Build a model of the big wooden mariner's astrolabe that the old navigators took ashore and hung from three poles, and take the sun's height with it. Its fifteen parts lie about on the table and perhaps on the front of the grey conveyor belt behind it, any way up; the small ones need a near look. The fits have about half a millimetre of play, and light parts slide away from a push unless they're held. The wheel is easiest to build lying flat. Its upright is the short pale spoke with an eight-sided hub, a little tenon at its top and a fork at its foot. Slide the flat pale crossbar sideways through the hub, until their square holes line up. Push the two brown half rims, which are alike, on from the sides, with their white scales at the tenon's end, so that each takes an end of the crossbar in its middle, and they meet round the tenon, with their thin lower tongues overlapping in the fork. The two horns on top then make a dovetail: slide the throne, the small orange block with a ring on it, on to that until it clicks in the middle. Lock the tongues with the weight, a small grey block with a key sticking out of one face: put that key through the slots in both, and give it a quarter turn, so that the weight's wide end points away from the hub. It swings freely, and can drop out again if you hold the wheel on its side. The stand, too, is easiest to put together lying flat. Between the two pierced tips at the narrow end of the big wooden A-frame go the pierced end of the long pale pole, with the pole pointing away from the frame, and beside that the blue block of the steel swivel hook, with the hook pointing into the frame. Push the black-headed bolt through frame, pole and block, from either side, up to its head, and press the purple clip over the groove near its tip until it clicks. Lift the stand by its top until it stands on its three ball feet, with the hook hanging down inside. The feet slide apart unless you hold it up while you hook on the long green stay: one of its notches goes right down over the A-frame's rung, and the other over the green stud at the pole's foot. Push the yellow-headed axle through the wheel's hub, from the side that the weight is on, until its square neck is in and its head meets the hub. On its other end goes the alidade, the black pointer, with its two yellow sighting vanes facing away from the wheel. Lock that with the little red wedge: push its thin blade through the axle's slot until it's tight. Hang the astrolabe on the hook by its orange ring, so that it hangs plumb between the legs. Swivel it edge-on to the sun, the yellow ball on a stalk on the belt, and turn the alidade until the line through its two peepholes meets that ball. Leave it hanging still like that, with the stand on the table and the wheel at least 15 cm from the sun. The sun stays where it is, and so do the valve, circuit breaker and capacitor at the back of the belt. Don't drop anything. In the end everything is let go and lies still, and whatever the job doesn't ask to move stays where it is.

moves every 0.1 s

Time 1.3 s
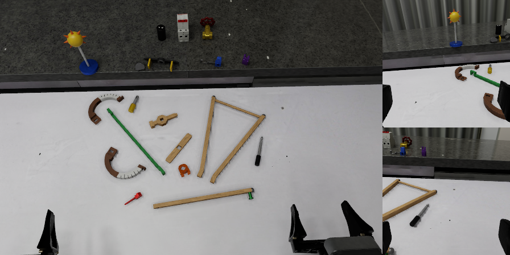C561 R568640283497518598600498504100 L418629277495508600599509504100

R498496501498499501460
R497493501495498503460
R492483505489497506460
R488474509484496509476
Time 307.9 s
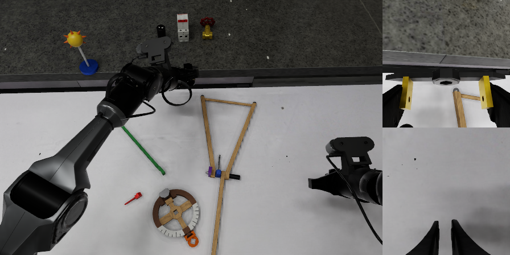C561 R583649300507591540600494496008 L492640371529569566594466495074

R506498504 L529491466490499486490
R504498504 L530493463488498485490
R503498504 L527495466489498486490
R503498504 L528496464488498486490
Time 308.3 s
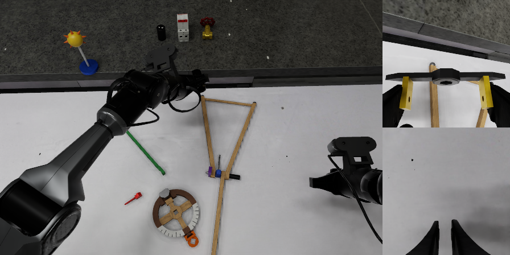C561 R584649300507591540600494495008 L499638360537572559588453502074

R503498504 L528498461486498486490
R502498504 L525498465488498487490
R501498503 L526499463486498487490
R501499502 L527501461485497487490
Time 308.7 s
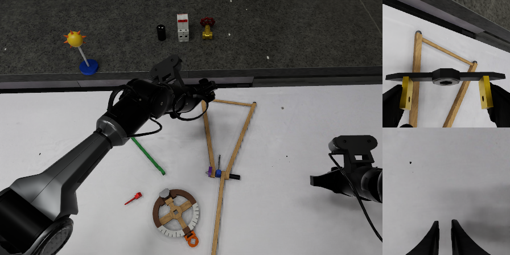C561 R585649301508591541600494494008 L506638349544574552581443512074

L525501466486498488490
L525504463485497488490
L526505459483497488490
L522505464485497489490
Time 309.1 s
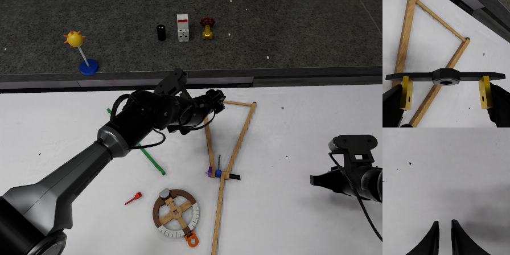C561 R585648301508591541600494494008 L512639338550575543574437524074

L524505463484497489490
L525506460482496488490
L522506466484496490490
L523508463483496490490
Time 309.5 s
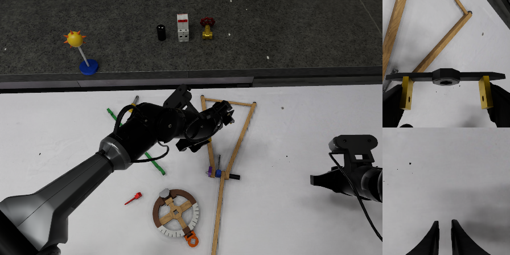C561 R585648301508591541600494494008 L517640328555576535566435537074

L524509460481496490490
L520509466483496491490
L521510464481496491490
L522512460479495491490
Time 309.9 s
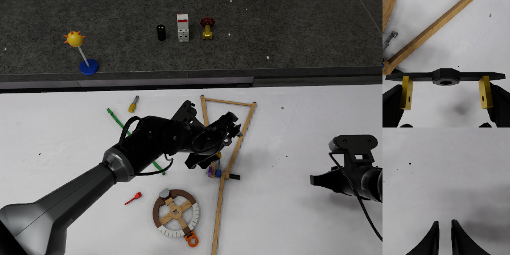C561 R585648301508591541600494494008 L522642318560575527558436550074

L519510467482496493490
L520512463480495493490
L522514459477494493490
L518512467481495494490
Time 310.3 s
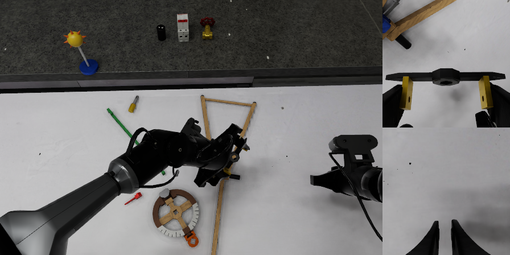C561 R585648301508591541600494494008 L527644309563575519550441564074

L519514463479495494490
L520516459476494494490
L522519454472492494490
L523521452471492495490
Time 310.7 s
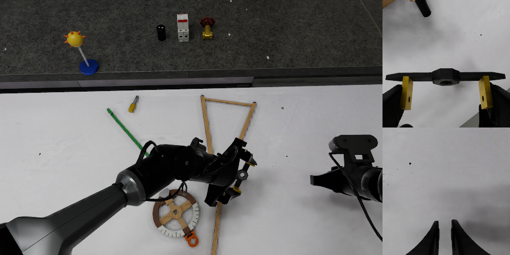C561 R585648301508591541600494494008 L531647299567574511541452577074

L522523452470491496490
L521526452469491497490
L520530453469491498490
L520533453468491499490
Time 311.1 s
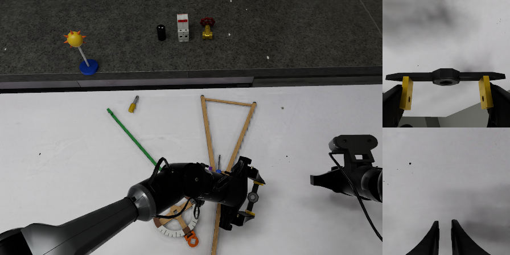C561 R585648301508591541600494494008 L537652287569572501530470591074

L519534456470491500490
L517533459471491501490
L513533466476494501490
L510533473481497501490
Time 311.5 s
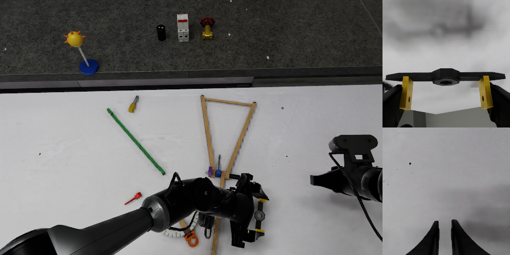C561 R585648301508591541600494494008 L541660280570572495519488597074

L507526478485499501490
L505524480488501500490
L504522481490502500490
L504523480490503500490
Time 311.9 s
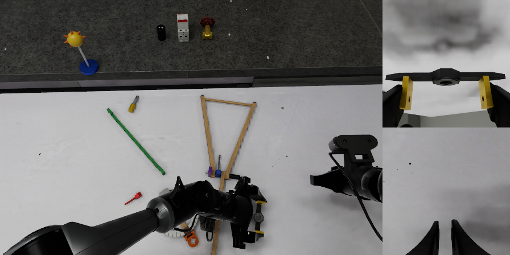C561 R585648301508591541600494494008 L542665280570572496516490598074

L504519480490503500490
L504517480490503500490
L504516479490503500490
L504517479490503500490
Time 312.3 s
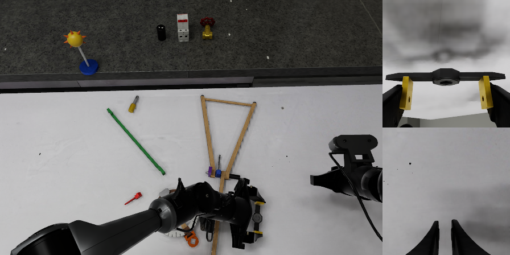C561 R585648301508591541600494494008 L542668280569572496516489598074

L504517479489503500490
L504516479489503499490
L504515479489503499490
L504512479490504499490
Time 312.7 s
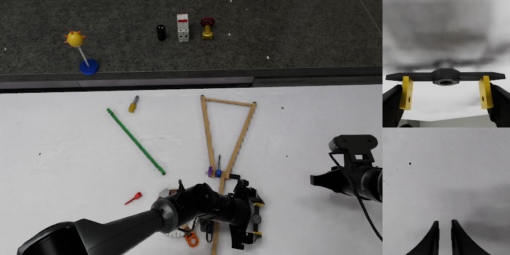C561 R585648301508591541600494494008 L542671280569572496516490598074

L504510479490504499490
L504509479490503499490
L504508479489503499490
L504508479489503499490
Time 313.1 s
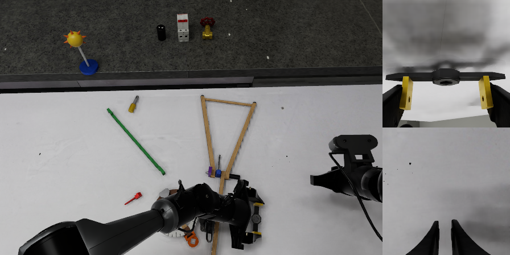C561 R585648301508591541600494494008 L542671280569572496516490598074

L504508478489503499490
L503506480491504499490
L502503483493504499490
L501501488496504500490
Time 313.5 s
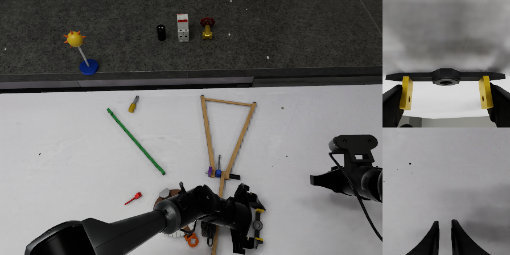C561 R585648301508591541600494494008 L543673276570571490517497598074

L500501493497502500490
L500501496
hold
hold
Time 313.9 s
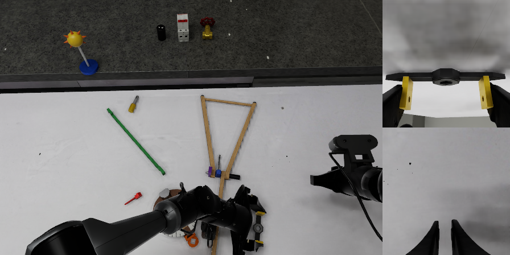C561 R585648301508591541600494494008 L543673275570571488518498598074

hold
hold
R497501500499497500530 L500500500500500500514
R494503501498494500530 L500500500500500500511
R486507503496487501517 L494495502500500500508
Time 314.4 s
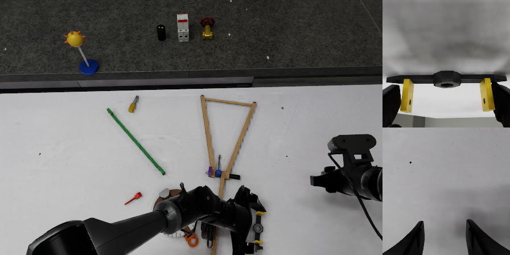C561 R584649302507591540600493498037 L543674275569571488519499598084

R478510504495482502500 L489488503
R472511505494478503500 L481479505
R469512504494476503500 L475470509
R468511503495475503500 L472466515504501499500
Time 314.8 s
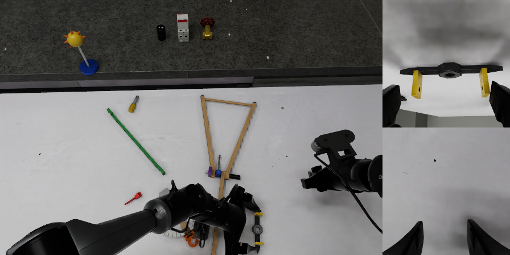C561 R578652304497593536598495521038 L537668275569571487520499598084

R467512501495475503500 L472466518506503500500
R468511500495476504500 L470472524509507503500
R469510499495477504500 L468477528512510505500
R474507498496483504500 L474483525511508505500
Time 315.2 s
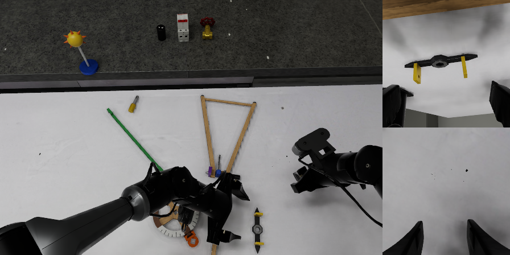C561 R570656307487594531589497546038 L528660281565575486530492595084

R475506496496484504500 L473485527512507506500
R473506496496483505500 L471487530512506507500
R473506495496483505500 L471489531512505508500
R473505494497483505500 L468491533512504509500
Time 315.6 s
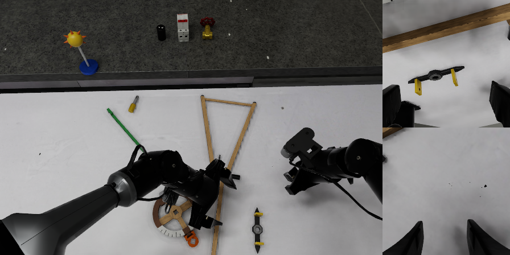C561 R564658308480594527579499561038 L518658288557582488540485590084

R472505494497483506500 L466492533512503510500
R472505494497483506500 L465493534512503510500
R471505494497483506500 L464493535512502510500
R471504493497483506500 L463494536512501511500
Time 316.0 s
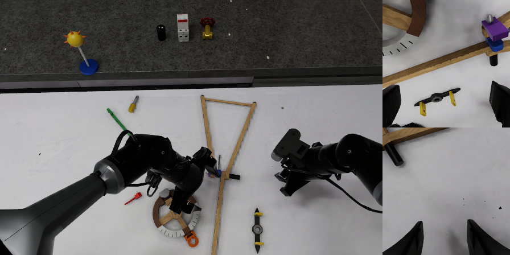C561 R558661309473594523567501574038 L507656296545589493547483586084

R471503492497483507500 L462495536511501511500
R476501491497488506500 L473495528509500508500
R476501490498488506500 L472496528509499508500
R474501490498487507500 L468495529510499509500
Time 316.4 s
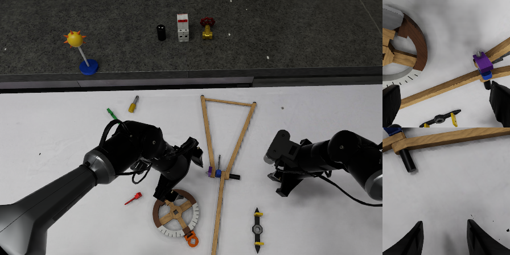C561 R554662310468593520556501583038 L497656302535594497551483584084

R471502491498484508500 L462495533511499511500
R475500491497488507500 L471495528509499508500
R474500490498487507500 L471495528509498509500
R472500489498486508500 L467495529510498511500
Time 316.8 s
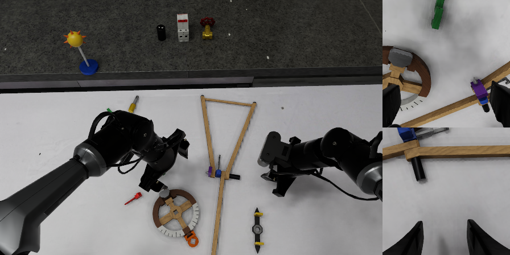C561 R549664311463591517544500590038 L487655308524597503553485583084

R469500490498484508500 L460495533511498513500
R474498489498488507500 L469496528509499509500
R475497488497489507500 L468494528509499509500
R474497488497489508500 L464494529509499511500
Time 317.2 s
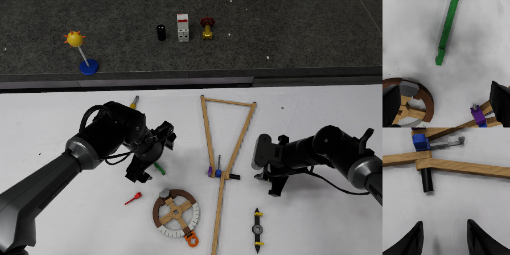C561 R544666312459590515532499595038 L478654314514599507554486583084

R474498488498488508500 L460494530510498513500
R477496487497490508500 L466495527509498511500
R479495487497492507500 L470496524508499510500
R481494486496495507500 L473496522507499509500
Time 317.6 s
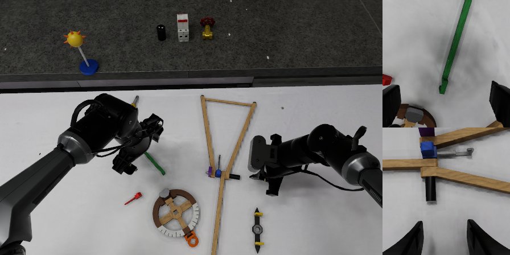C561 R541667312456589513523497597038 L469652319503599512554488584084

R482493486496496507500 L474497521507499508500
R483493486496496507500 L476497520507499508500
R483493486495496506500 L479498519506500507500
R484493485495496506500 L481498517506500506500
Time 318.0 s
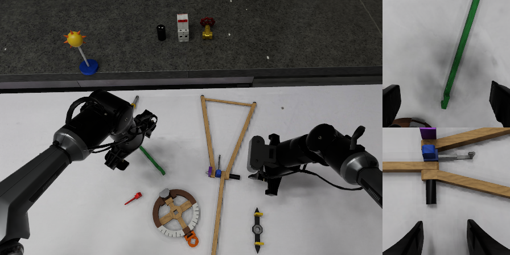C561 R540667313456589512521497598038 L464651321498599514553489584084

R485493485495497506500 L485499516505501505500
R485493485495497506500 L485500515505501505500
R485493484495497506500 L484500515505501506500
R488494486496498505500 L483500516505500506500
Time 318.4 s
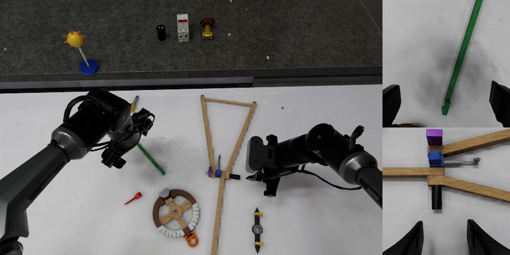C561 R538666311453588510520500598038 L461651322495599515553490584084

R492495490497499504500 L483500516505500506500
R495497493498499502500 L486500515505500505500
R498499495 L489501514505501504500
R500500497 L490501513505501504500
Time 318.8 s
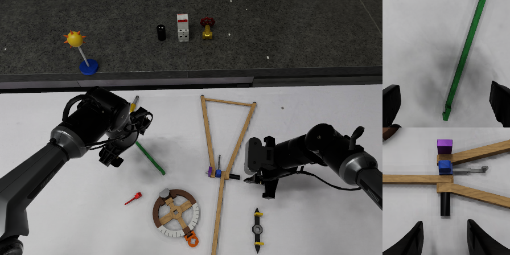C561 R537665309451587507518502598038 L460651323493599515553491584084

R500500498 L491501513505501504500
L491501512505501503500
L491501512505501503500
L493501510504501503500
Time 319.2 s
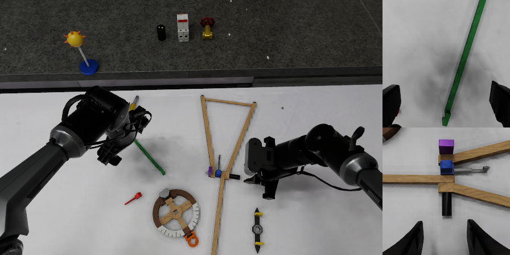C561 R537665309451587507518502598038 L458651324491598517553490584084

L495501507502501502500
L498501504
L500500502
hold
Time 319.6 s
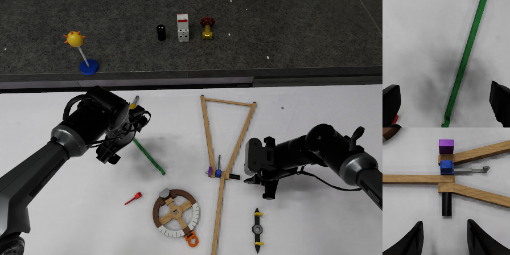C561 R537665309451587507518502598038 L457651325490598518554490584084

hold
hold
hold
R498506501500500500486
R495512501500500500486
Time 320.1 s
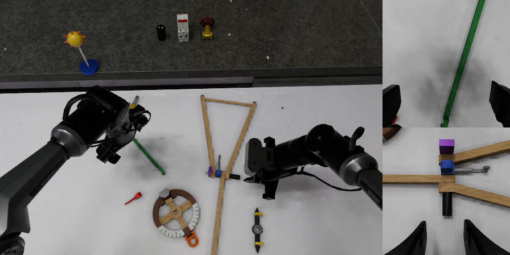C561 R536665309451587507518503598029 L457651325490598518554490584084

R492518503500500500493
R491521505
R492520506
R494516505
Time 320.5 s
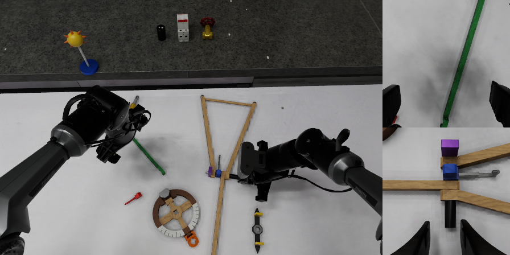C561 R533671309450587506518503598025 L457651326490598518554490584084

R496513504
R496512504
R496512504
R497511503
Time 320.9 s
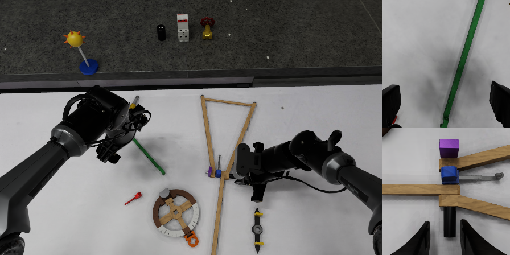C561 R531674309450586506518503598025 L457651326490598518554490584084

R498510503
R498509503
R498508503
R499507502
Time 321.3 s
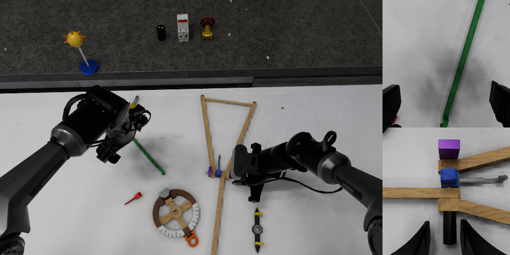C561 R530675310450586507518503598025 L457651326490598518554490584084

R500505502
R501504502
R501504502
R501503502
R501503502
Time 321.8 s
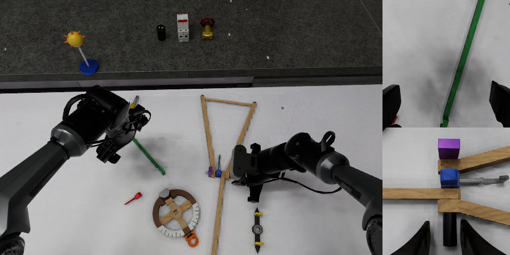C561 R530676310450587507519503598025 L457651326490598518554490584084

R501502502501500500475
R501502501501500500475
R501501500500500500489
R501501500500500500489
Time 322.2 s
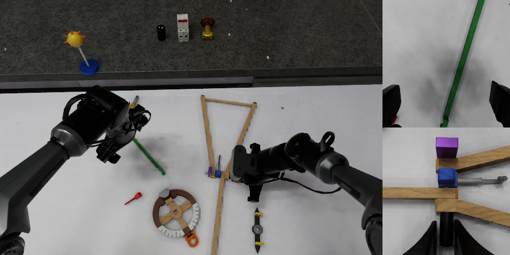C561 R530676310450586507518502598012 L457651326490598518554490584084

R501501500500501500489
hold
hold
hold
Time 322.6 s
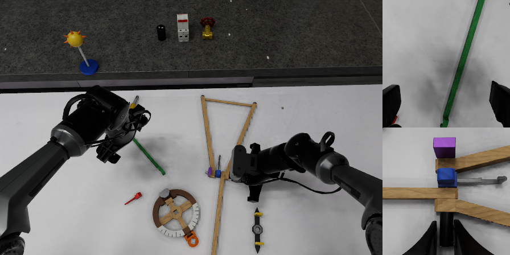C561 R530676310450586507518502598012 L457651326490598518554490584084

hold
R502493500501500499490
R502486500502500499490
R503475500504499499490
R503465502505499499490
R502459503506499500490
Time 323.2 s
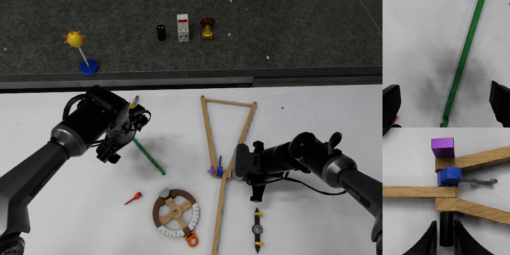C561 R531671310452587510518498598012 L457651326490598518554490584084

R502457506506499500490
R502455509506499500490
R502455512506499499490
R503456513507500499490
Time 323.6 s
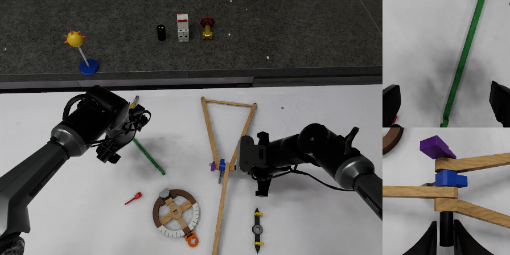C561 R532659311452587514516493598012 L457651326490598518554490584084

R503456515507500499490
R503455516508501500490
R503455517508501500490
R503455519508501500490
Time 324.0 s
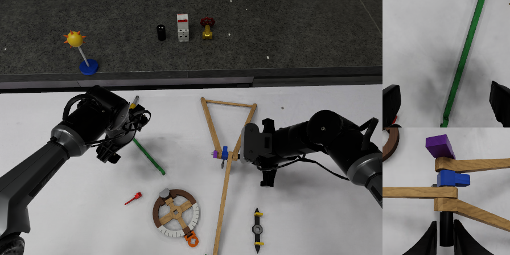C561 R533648315453586518515488598012 L457651326490598518554490584084

R502455520508502500490
R501455521509503500490
R500454522509504500490
R499454523509505500490
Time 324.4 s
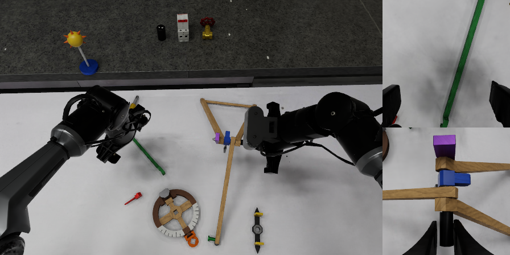C561 R533638320454586522516483597012 L457651326490598518554490584084

R496454524509506500490
R493456524508510500490
R490459525506514501490
R488465523505520501490
